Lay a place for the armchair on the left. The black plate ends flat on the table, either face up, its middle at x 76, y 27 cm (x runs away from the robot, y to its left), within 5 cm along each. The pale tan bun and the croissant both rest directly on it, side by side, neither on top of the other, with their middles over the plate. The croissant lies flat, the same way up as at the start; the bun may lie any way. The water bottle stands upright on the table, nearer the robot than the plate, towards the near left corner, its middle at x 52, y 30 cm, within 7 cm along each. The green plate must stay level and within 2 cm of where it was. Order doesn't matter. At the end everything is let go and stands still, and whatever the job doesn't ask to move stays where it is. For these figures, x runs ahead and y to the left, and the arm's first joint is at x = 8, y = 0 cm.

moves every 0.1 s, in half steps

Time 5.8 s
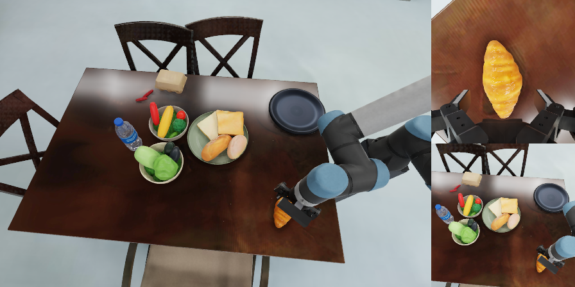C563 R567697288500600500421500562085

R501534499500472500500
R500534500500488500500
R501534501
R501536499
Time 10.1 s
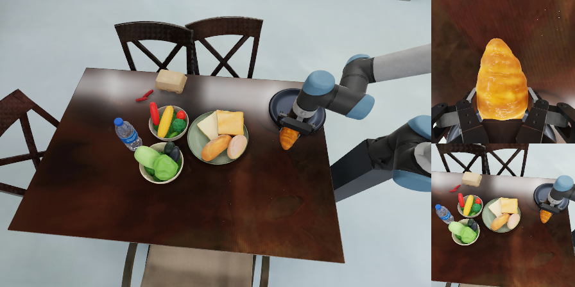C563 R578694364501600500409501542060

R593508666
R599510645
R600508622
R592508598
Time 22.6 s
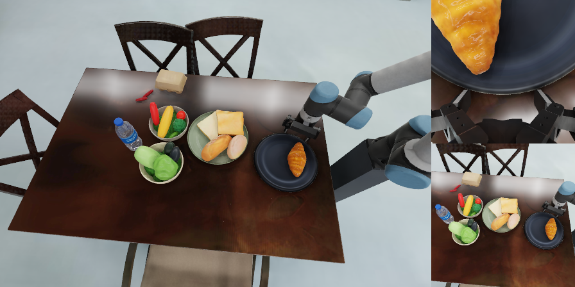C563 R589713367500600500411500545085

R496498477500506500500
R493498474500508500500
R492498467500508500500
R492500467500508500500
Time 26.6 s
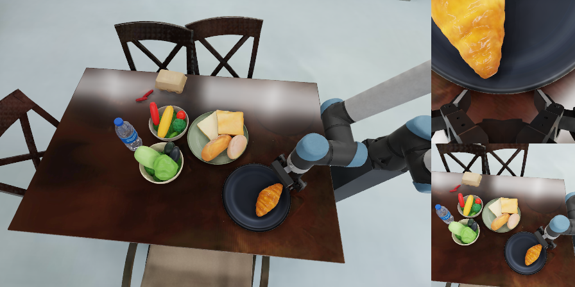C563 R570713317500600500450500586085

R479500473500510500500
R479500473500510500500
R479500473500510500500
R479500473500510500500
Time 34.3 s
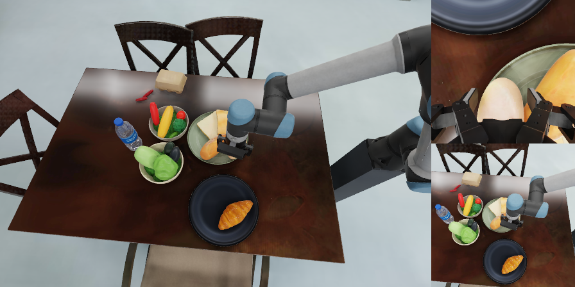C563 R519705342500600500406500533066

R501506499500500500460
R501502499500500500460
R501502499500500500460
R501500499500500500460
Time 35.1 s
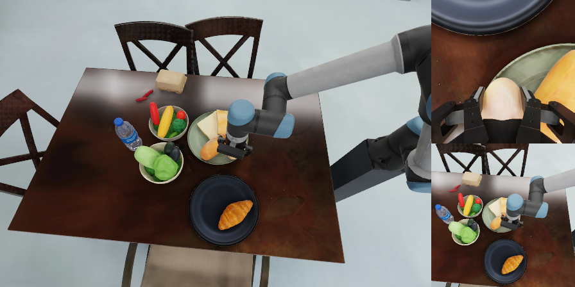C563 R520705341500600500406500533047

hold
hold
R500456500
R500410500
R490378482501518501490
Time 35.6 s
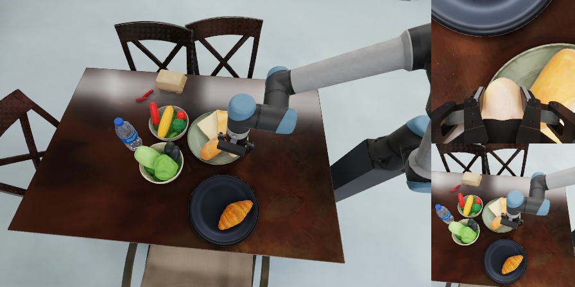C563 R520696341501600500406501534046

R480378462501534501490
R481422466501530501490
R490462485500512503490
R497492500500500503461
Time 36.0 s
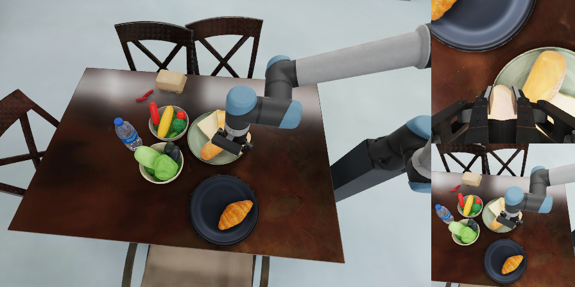C563 R518685336500600500412500547020

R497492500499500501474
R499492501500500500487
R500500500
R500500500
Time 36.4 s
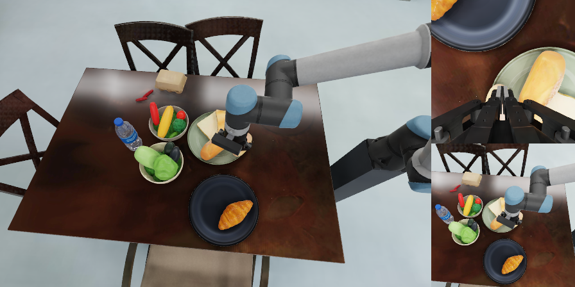C563 R518684336500600500412500547001

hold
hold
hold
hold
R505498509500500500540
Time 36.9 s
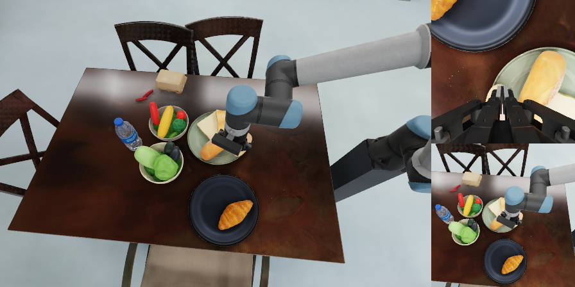C563 R518684336500600500412500547002

R513498518500500500540
R517498525500500500540
R516500524500500500528
R514500522500500500515
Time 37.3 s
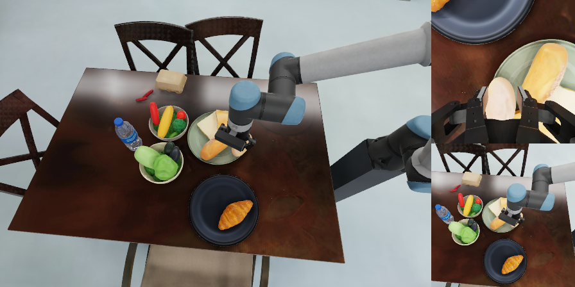C563 R520684340501600500412500547041

R514500519
R512498516
R510500515500500500540
R510500515500500500540
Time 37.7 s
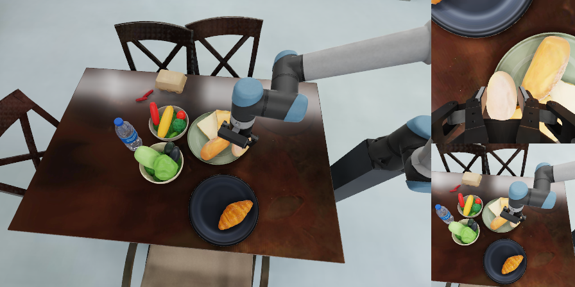C563 R522684343501600500412501547049

R510500515500500500540
R509500513500500500529
R508500512500500500516
R508500512
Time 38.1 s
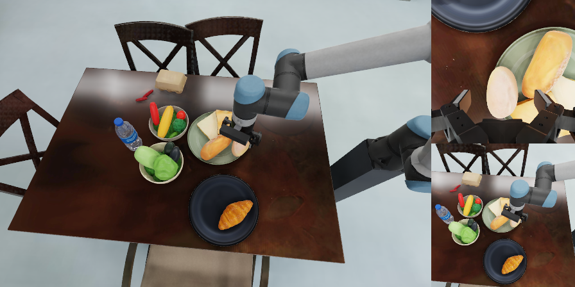C563 R524684345501600500412501547085

R506498510
R506500510
R505500509
R505500509
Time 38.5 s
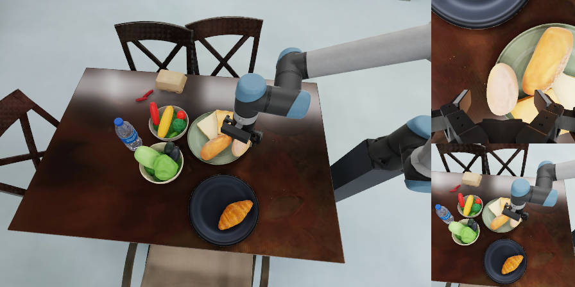C563 R525684346501600500412501547085

R504500507
R505500506
R505500506
R505500506
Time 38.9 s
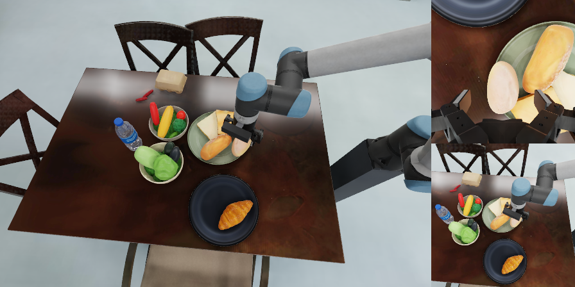C563 R525684347501600500412501547085

R504500507
R504500507
R504500507
R505500506
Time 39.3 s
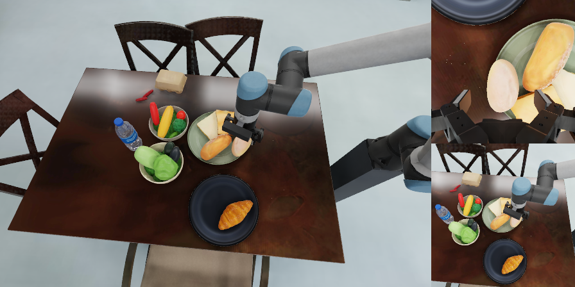C563 R526684348501600500412501547085

R505500506
R504500507
R504500507
R502500506
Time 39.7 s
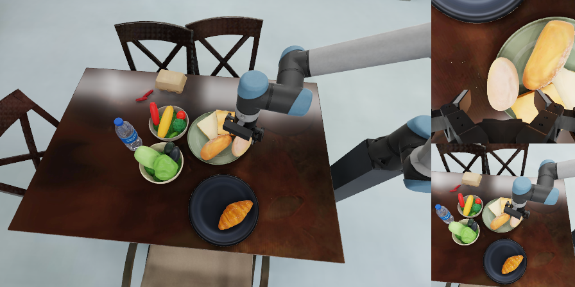C563 R526684349501600500412501547085

R503500503
hold
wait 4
R504510504499504501489
R506520510499506501489
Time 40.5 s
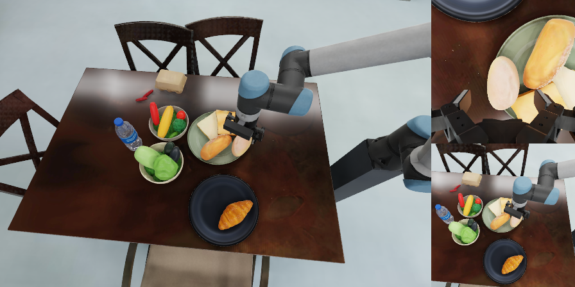C563 R527685350500600500412501548079

R509528513500508500489
R509530513500508500500
R511532512500510500500
R511534512500510500500
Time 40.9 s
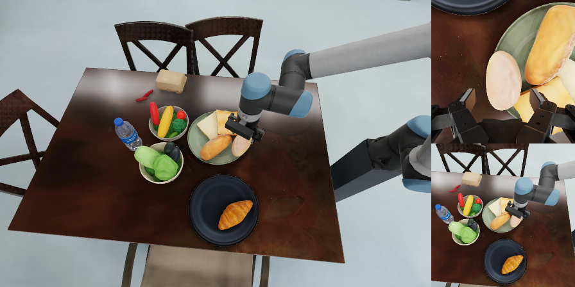C563 R528690352499600500415500553073

R507528507499508499500
R504532504
R501534501
R500540500
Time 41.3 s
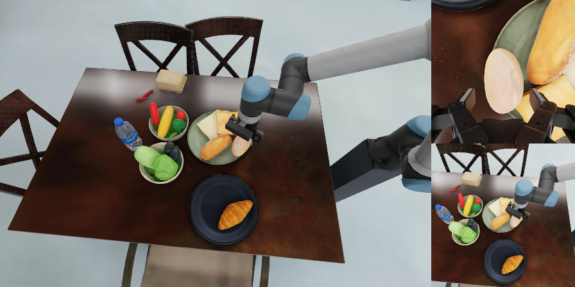C563 R529694353499600499416500555073

R501540499
R501540499
R501540499
R501538499
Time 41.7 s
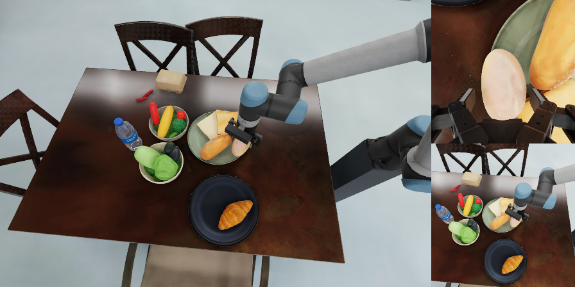C563 R529700353499600499416500555073

R501532499
R501526499
R501518499501500499460
R501512499501500499460
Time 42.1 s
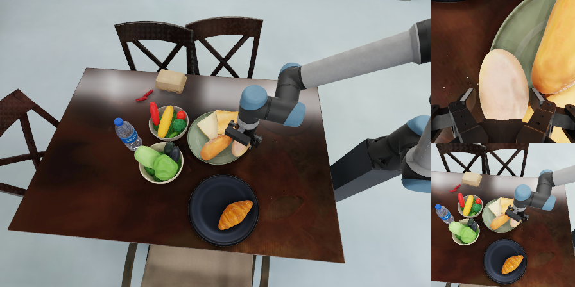C563 R529703353499600500416500555065

R501508499500500497460
R501508499499500499460
R501508499499500499460
R501508499499500499460
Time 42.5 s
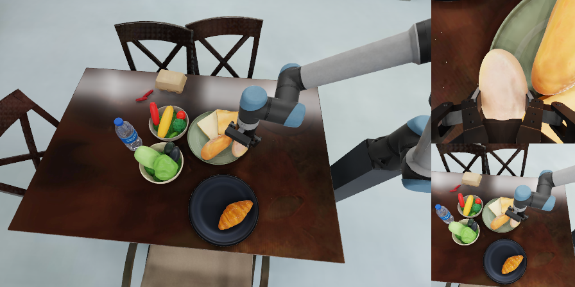C563 R529704353500600500416500555051

R501504499499500499460
hold
hold
hold
hold
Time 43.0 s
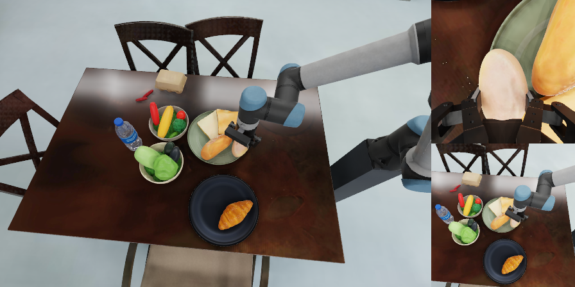C563 R529704353500600499416500555051

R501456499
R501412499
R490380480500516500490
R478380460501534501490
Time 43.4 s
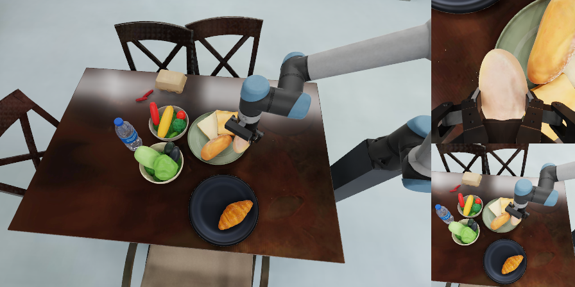C563 R529690351501600499420501559047

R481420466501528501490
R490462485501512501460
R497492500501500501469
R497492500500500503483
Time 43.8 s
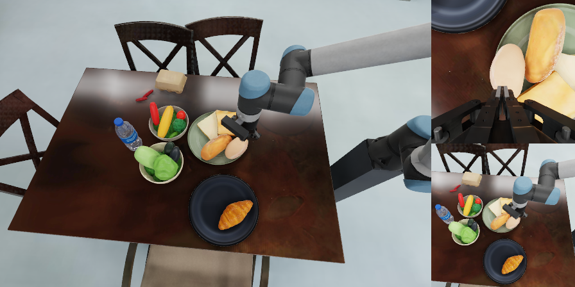C563 R527683348501600499425501566002

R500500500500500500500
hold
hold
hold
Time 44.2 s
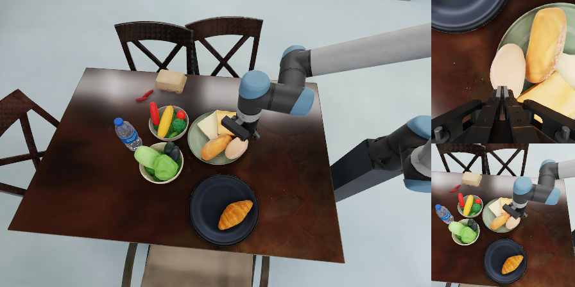C563 R527684348501600499425502566001

hold
R499498501501500501540
R499498501501500501540
R500498500500500500540
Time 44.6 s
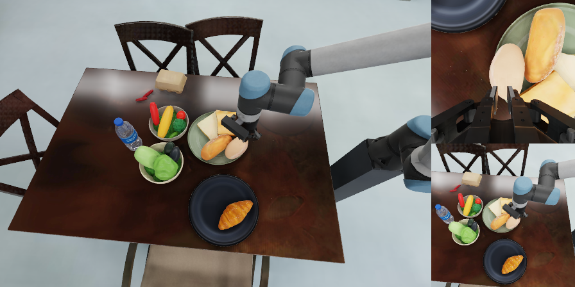C563 R527684348501600500425501566021

R501498499500500500540
R500498500500500500540
R500500500500500500540
R500500500500500500532
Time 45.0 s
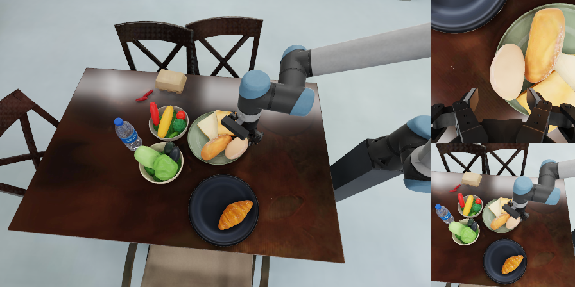C563 R527683348501600500425501566072

R500500500500500500519
R500500500500500500506
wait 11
R500502500
R499504499
R497506500
R497508500
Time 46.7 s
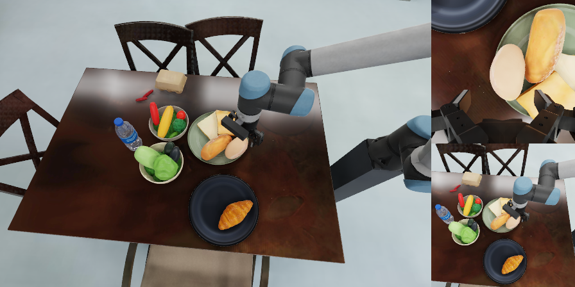C563 R527684348501600500425501566085

R497508500500502500500
R497508500
R499510499
R499510499
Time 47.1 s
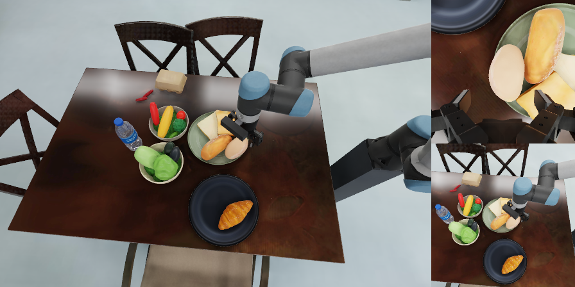C563 R527684348501600500426501567085

R499512499
R499512499500502500500
R499512499
R499512499
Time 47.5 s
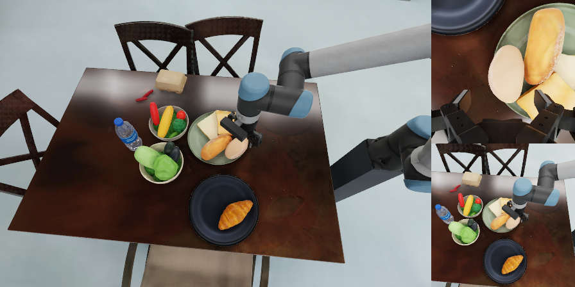C563 R526685348500600500426500568085

R499512499
R499512499
R499512499500502500500
R499512499
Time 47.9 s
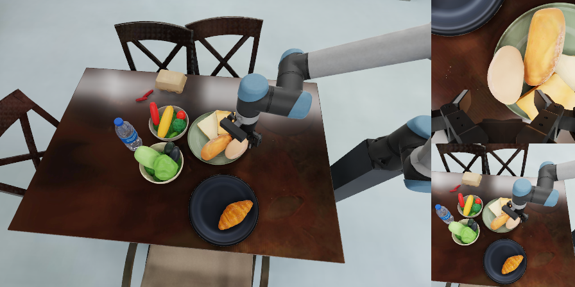C563 R526686347500600500427500568085

R500512497
R500512497
R501512499
R500512500500502500500
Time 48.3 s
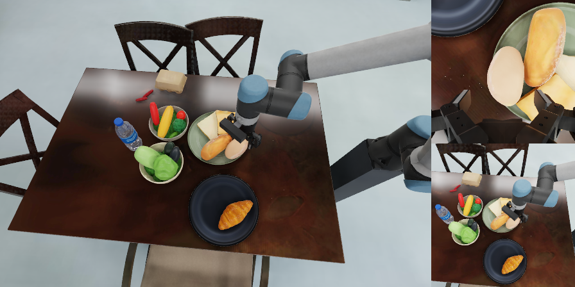C563 R526687347500600500427500568085

R499512499
R499512499
R500514497
R500512500
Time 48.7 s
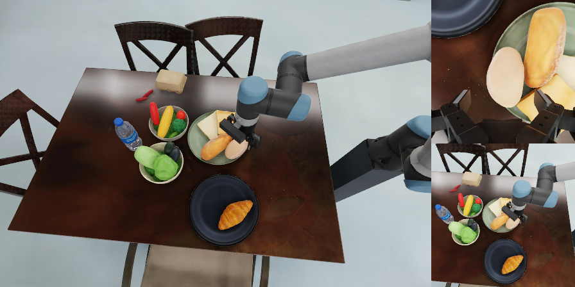C563 R525688347500600500428500569085

R500512500500502500500
R500512500
R499512499
R500514497
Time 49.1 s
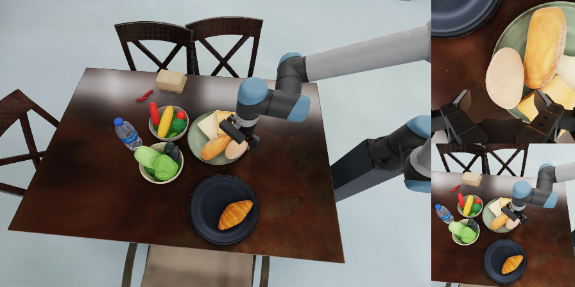C563 R525689347499600500428500570085

R500512497
R500512500501502499500
R500512500
R499512499
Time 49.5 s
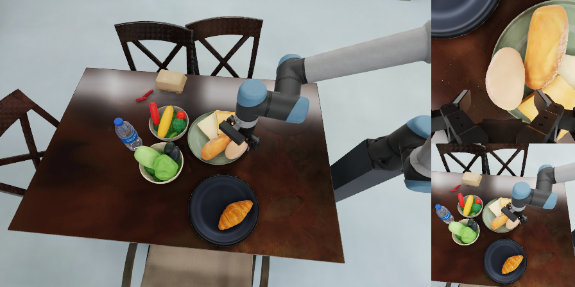C563 R525690347500600500429499570085

R497510497
R499510499500502500500
R497510500
R497512500
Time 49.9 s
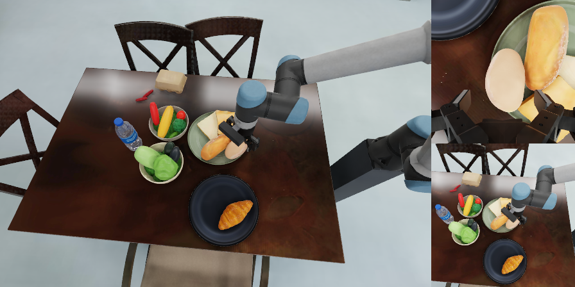C563 R525691347499600501429499571085

R497512500
R499510499
R499510499
R499510499500502500500
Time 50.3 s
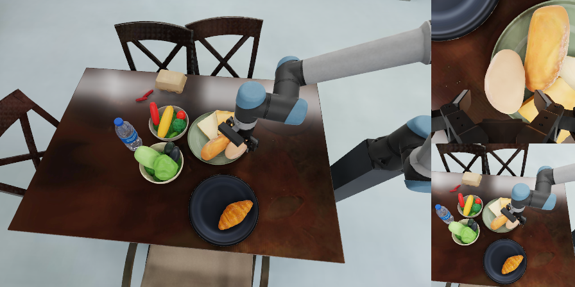C563 R525692347499600501429499571085

R499512499
R499512499
R500512500
R501512499
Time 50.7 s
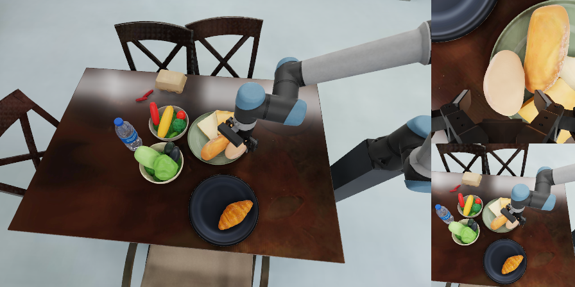C563 R524693347499600501430499571085

R501512499
R501512499
R503512500
R503514500
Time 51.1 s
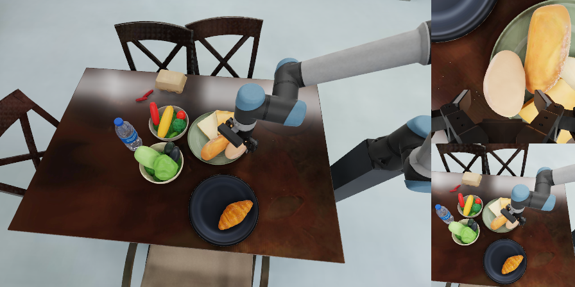C563 R524694346499600501430499571085

R503514500
R500514500
R501512499
R501512499
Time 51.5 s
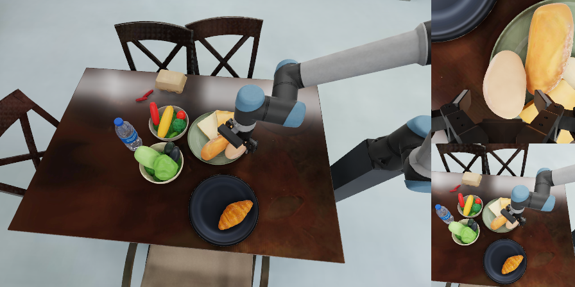C563 R524695346499600501430499571085

R503512500
R501512501
R501514499
R500512500
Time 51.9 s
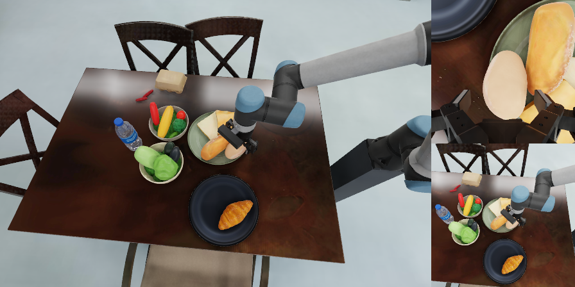C563 R524696346499600501430499571085

R500512500
R501512501
R501512501
R503512500
